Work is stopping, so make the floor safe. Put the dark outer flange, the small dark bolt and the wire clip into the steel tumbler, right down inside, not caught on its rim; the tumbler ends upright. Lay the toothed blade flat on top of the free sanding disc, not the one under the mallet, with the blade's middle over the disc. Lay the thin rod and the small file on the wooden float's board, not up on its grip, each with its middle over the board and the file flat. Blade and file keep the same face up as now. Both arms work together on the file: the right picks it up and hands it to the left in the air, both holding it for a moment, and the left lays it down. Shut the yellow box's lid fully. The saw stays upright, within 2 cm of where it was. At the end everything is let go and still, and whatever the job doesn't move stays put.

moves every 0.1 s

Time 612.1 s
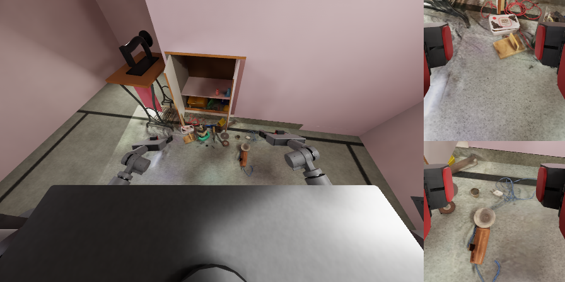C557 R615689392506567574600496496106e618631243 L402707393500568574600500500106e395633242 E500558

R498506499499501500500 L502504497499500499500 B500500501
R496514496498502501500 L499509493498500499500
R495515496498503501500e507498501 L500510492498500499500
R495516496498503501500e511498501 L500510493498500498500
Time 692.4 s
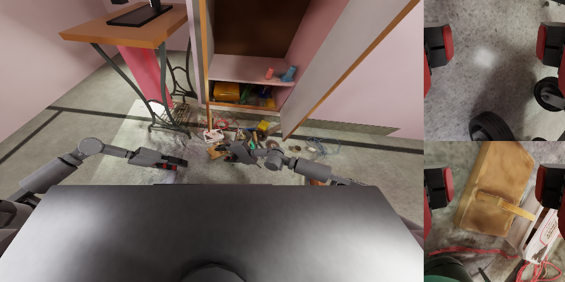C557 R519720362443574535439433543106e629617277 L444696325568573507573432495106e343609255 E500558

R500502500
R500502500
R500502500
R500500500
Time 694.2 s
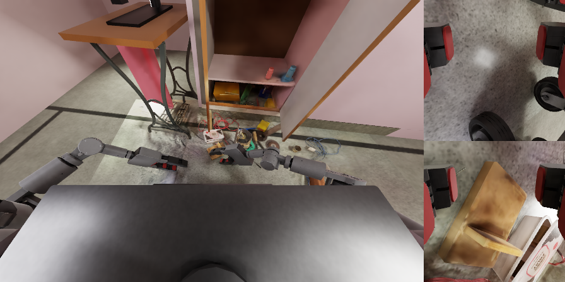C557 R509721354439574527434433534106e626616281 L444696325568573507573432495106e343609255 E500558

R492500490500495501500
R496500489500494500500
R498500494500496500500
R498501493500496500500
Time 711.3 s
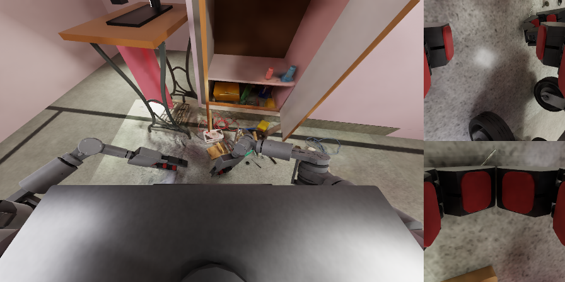C557 R510735324468594487414465463001e594605298 L444696325568573507573432495106e343609255 E500558

R500500496500492500500
R500500496500492500500
R500500495500493500500
R499500497500496500500
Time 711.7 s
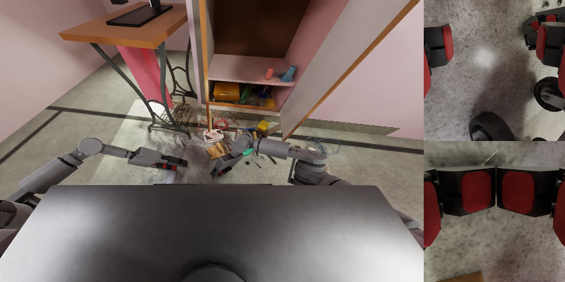C557 R510735322469594484418465455001e591604298 L444696325568573507573432495106e343609255 E500558

R500500498500496500500
R500500496500494500500
R500500497500495500500
R500500497500495500500
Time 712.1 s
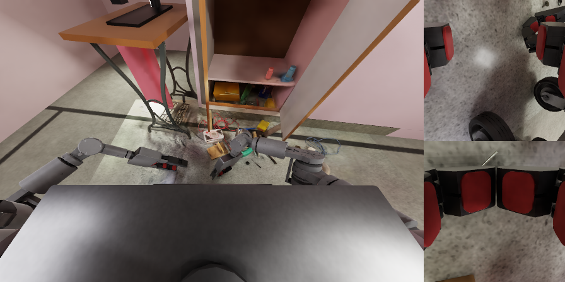C557 R510735321470594482421465450001e588604298 L444696325568573507573432495106e343609255 E500558

R500501497500494500500
R500500497500496500500
R500500497500496500500
R500500496500494500500
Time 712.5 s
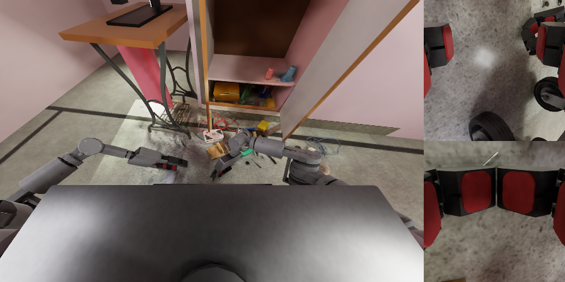C557 R510735319472594480425465443001e585603298 L444696325568573507573432495106e343609255 E500558

R500500497500495500500
R500500497500495500500
R500500497501494500500
R500500497500496500500
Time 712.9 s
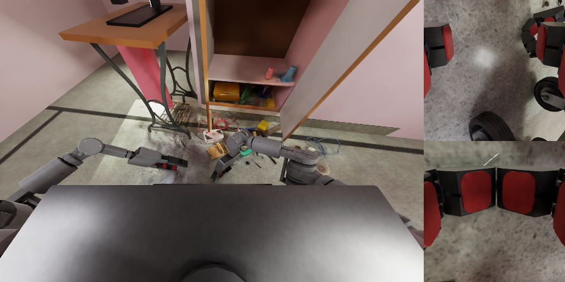C557 R510735318473594478429466438001e582602297 L444696325568573507573432495106e343609255 E500558

Re495497501
hold
hold
hold
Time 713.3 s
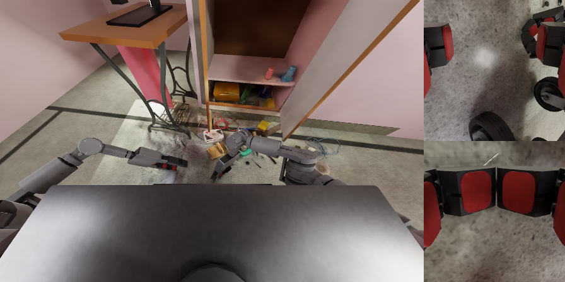C557 R510735318474594477430465437001e581601298 L444696325568573507573432495106e343609255 E500558

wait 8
R500496500
R500493499
R501490500
R501486502
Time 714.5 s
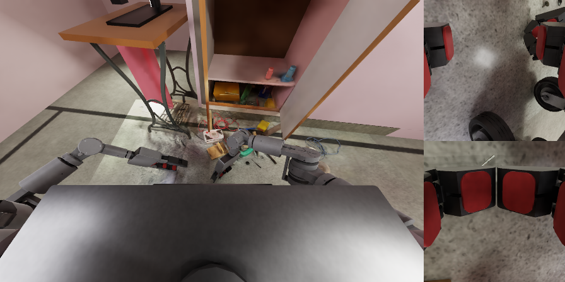C557 R510733317474594477430465437001e584601299 L444696325568573507573432495106e343609255 E500558

R501484501
R500484501
R501483501
R501483501
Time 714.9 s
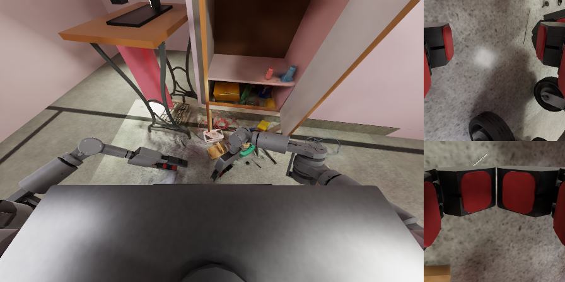C557 R510725317474594477430465437001e589598302 L444696325568573507573432495106e343609255 E500558

R501489501
R500495501
R500497500
R500496500
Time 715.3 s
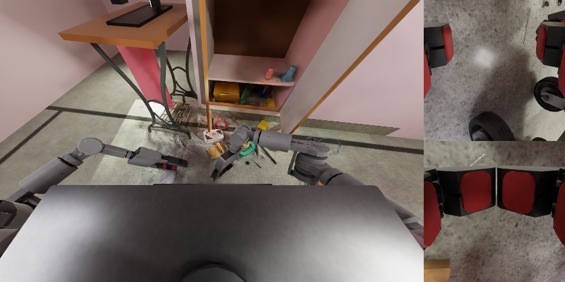C557 R510722317474594477430465437001e590597303 L444696325568573507573432495106e343609255 E500558

R500497501500500500540
R500497501500500500540e500505497
R500497500500500500540e500506496
R500498500500500500540
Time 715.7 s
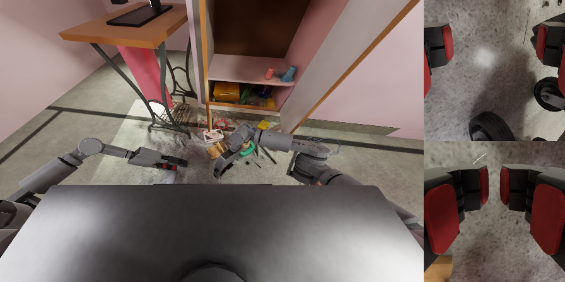C557 R511721318474594477430466437038e591598302 L444696325568573507573432495106e343609255 E500558

R500499500500501500540
R500500500500501500532
R499500500500500500537
R500500500500500500509
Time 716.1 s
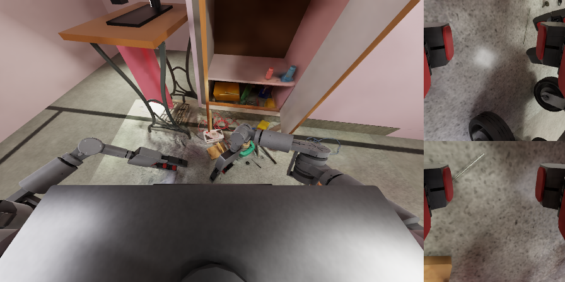C557 R511721318474594477430466437106e591598302 L444696325568573507573432495106e343609255 E500558

hold
hold
R500500500500501499500e498500500
R502501501499505497500e497501499
R505501502498509495500e496503497
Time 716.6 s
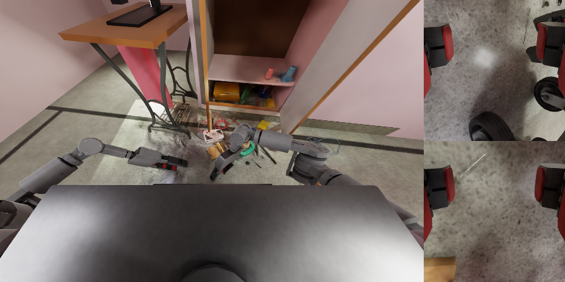C557 R511721318476594478426467441106e590599302 L444696325568573507573432495106e343609255 E500558

R507501504498514493500e496505496
R509502505499517492500e497506495
R510502506499520491500e496507495
R512502508499522490500e493506494
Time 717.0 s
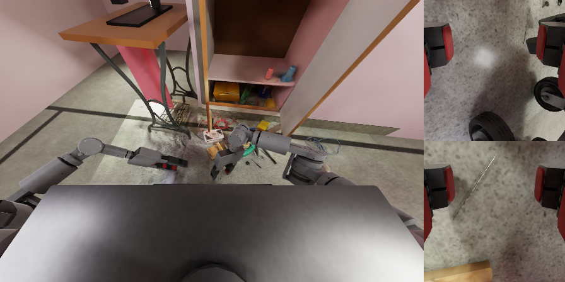C557 R515722320482597482410476464106e588601300 L444696325568573507573432495106e343609255 E500558

R512502508499522491500e493506494
R512501508500522491500e494506494
R511500507500521492500e493506494
R509500506500517493500e494505495
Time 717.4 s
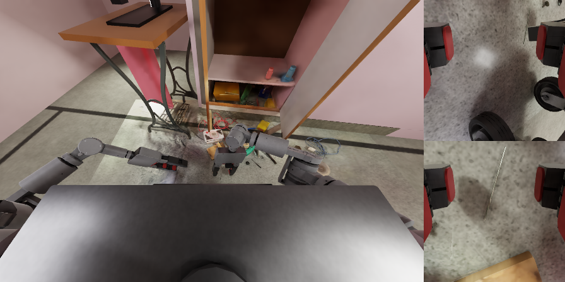C557 R520722324489598486401488495106e586603297 L444696325568573507573432495106e343609255 E500558

R508500504501513495500e495503496
R505500503501508497500e500503497
R502501501500503499500e499501499
hold
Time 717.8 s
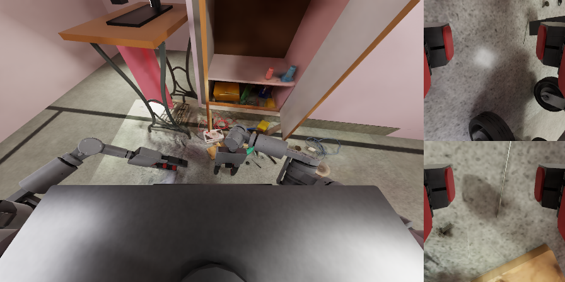C557 R522722325491599487400492504106e585604296 L444696325568573507573432495106e343609255 E500558

hold
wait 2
R501500501500502499500e500500500
R503500501500505498500e500501500
R505501502501508498500e502502499
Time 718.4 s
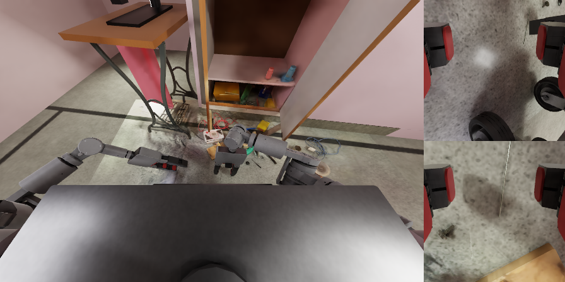C557 R522722325492599488401493509106e584604296 L444696325568573507573432495106e343609255 E500558

R507502503502511496500e503503499
R509502504502515495500e502502499
R510502504502517495500e503503498
R510502504503519495500e503504498
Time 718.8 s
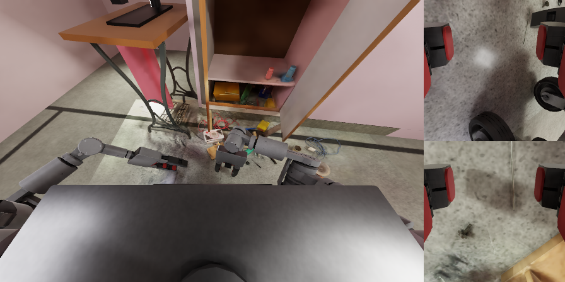C557 R526723326496600493405498531106e585605296 L444696325568573507573432495106e343609255 E500558

R511502506503520495500e504504498
R510502506503521496500e503504498
R510501506504521496500e504504498
R509501506504520496500e503504498
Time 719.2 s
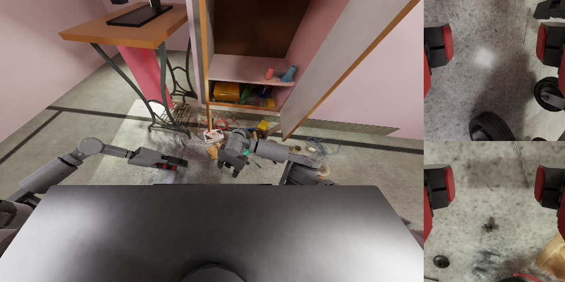C557 R530723329500600498419501558106e587607295 L444696325568573507573432495106e343609255 E500558

R508500506504518497500e503503498
R507500504504516498500e504503498
R505500504503513498500e503503498
R504500503502510499500e501502499
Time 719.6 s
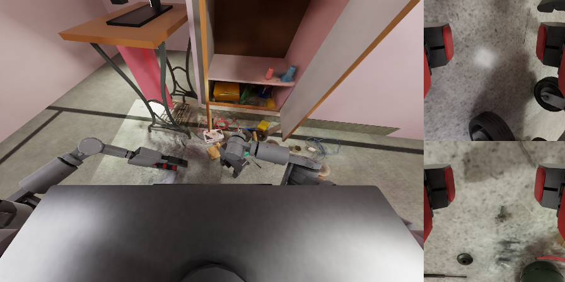C557 R532723331503600503433500574106e588608294 L444696325568573507573432495106e343609255 E500558

R503500502502506500500e503502499
Re501501500
hold
hold
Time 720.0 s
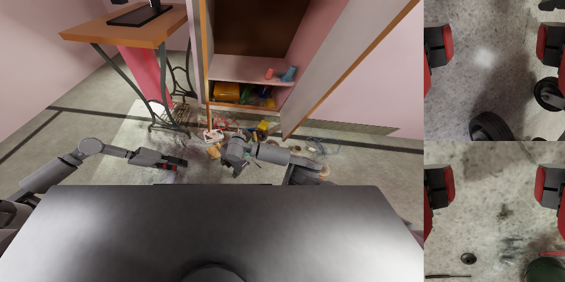C557 R533723331503600504436499577106e589608294 L444696325568573507573432495106e343609255 E500558

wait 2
B503497500
B507495500
B511492500
B514490500
B516490500
B516490500
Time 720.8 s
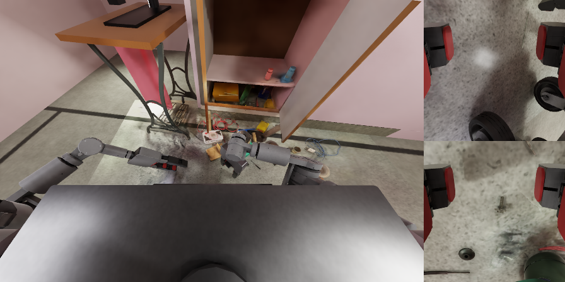C557 R533720328503600504437499577106e589606291 L445693324568573506573432494106e343606254 E500558

B516490500
B516490500
B516490500
B516490500
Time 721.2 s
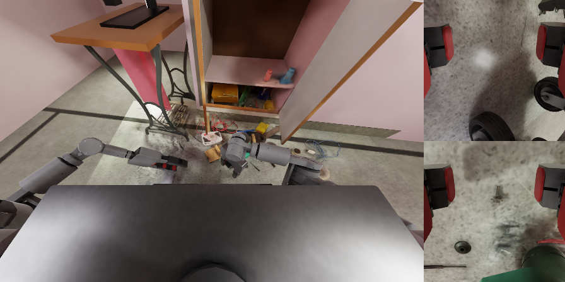C558 R531723327503600504436499577106e587608290 L443695321568573506573432495106e342608251 E500558

B516490500
B516490500
B516490500
B512492500
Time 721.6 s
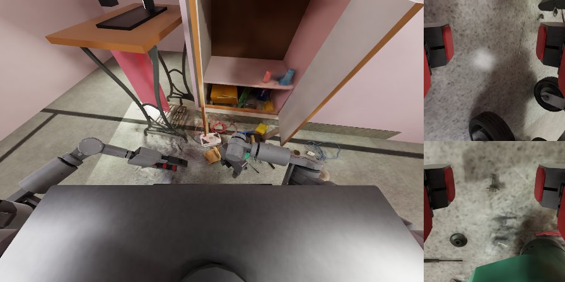C557 R533722326503600504436499577106e589608288 L445695321568573506573432495106e343608251 E500558

B508494500
B505497500
hold
hold
